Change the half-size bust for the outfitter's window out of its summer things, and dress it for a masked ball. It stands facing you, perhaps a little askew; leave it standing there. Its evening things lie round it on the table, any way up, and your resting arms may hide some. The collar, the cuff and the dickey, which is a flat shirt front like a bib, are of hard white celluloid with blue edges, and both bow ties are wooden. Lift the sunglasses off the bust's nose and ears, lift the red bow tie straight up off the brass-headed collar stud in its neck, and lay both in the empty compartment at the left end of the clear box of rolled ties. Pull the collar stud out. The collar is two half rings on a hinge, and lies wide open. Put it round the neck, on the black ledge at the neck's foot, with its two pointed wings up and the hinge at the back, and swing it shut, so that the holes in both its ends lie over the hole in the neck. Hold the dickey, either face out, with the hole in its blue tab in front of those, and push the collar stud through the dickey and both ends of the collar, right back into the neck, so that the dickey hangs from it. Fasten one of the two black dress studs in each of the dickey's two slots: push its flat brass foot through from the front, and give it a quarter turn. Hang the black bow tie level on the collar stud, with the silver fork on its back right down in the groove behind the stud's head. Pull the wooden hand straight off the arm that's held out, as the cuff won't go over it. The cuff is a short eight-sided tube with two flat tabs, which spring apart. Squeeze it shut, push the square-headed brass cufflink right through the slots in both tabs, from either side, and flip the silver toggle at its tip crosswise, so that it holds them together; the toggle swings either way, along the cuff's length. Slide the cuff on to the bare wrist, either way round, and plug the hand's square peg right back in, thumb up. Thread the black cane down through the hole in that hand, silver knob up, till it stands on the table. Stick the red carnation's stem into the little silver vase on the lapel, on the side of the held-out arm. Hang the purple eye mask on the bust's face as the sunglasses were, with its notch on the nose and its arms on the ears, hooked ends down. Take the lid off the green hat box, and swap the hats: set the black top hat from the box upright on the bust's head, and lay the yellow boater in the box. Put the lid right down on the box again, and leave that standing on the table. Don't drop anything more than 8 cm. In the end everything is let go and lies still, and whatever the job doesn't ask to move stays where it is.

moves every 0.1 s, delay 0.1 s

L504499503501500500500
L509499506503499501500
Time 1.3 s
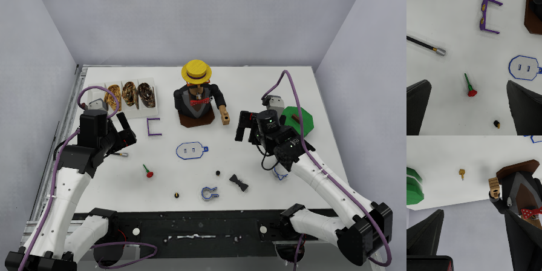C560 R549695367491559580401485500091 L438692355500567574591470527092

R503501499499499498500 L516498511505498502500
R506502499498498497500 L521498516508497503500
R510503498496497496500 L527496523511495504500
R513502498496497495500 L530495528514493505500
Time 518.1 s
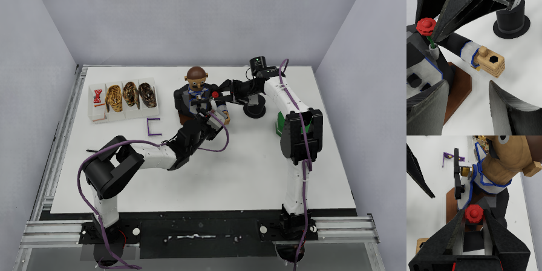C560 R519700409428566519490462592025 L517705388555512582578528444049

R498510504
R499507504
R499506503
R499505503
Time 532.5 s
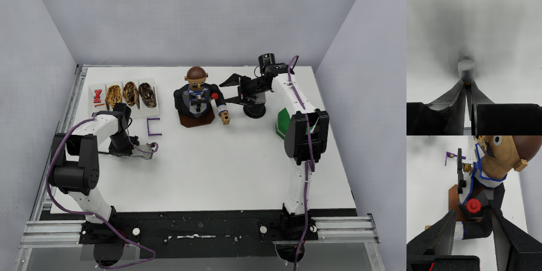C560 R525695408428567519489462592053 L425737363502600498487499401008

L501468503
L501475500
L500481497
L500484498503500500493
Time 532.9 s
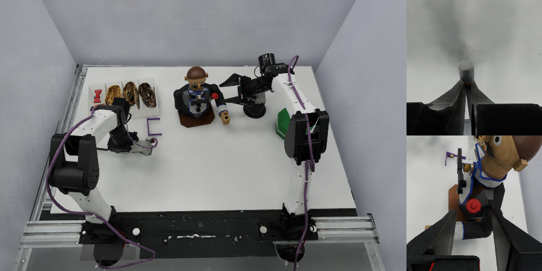C560 R525695408428567519489462592053 L425733364502600498487498401008

L501484501504500500493
L501485502504500500493
L501490502
L501496502
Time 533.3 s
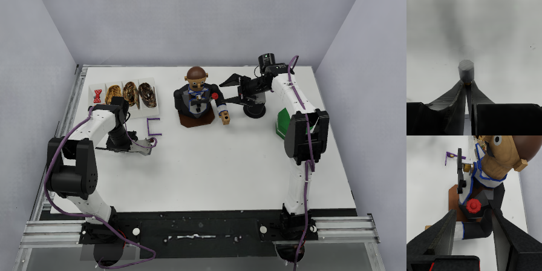C560 R525695408428567519489462592053 L425729364502600500487500401008

hold
hold
hold
L500502501
L500502501
L500502501
L500502501
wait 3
L504500502501499498493
R501500500 L509498502501498496493
R502501498501499499500 L516494504502496493493
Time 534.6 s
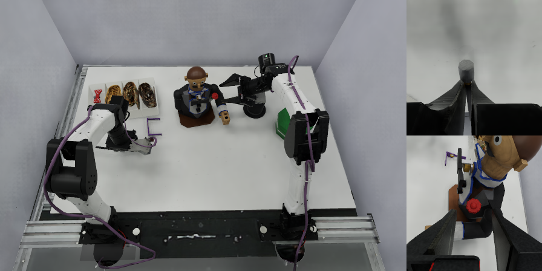C560 R525695408428567519489462592053 L425728364502600501487501401008

R504501497502498498500 L522490507503495491493
R506501494504497496500 L534485509504494486493
R509500491506495495500 L542481510505492482493
R509499490505496495500 L537484506504493483493
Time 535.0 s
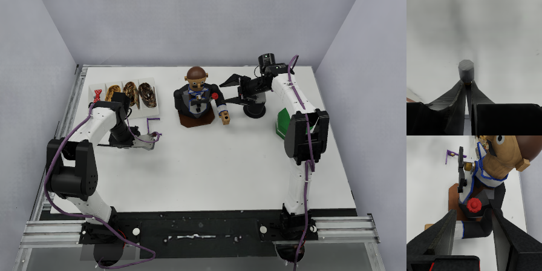C560 R525696407429567519487461591053 L430725367508600505492505400008

R512494487509494494500 L539482506504493482493
R516490483512492492500 L541478507505492481493
R517487481513491491500 L542475509506492481493
R519484480515490490500 L546471511508492479493
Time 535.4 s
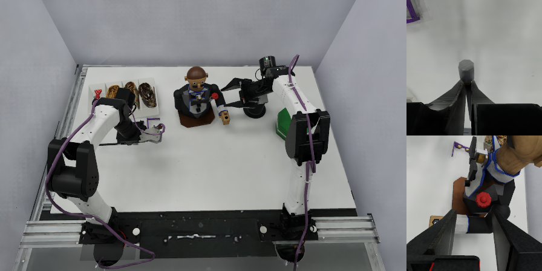C560 R528699405431570519480457588053 L440722369521597508499508400008

R520485479516489489500 L548470513509492478493
R519489478514489489500 L545471514509492479493
R519490479514490489500 L547469516509492478493
R518491480514490489500 L548467518510492477493
